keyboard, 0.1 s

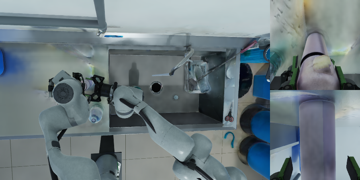R -135 1067 -73, -91 38 16, -17 1 -99, 88. L -153 977 -66, -1 100 0, 0 0 100, 61. Camera 1506, 14 99 -9, 99 -14 0

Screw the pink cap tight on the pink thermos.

R> a3 L> f2 x40
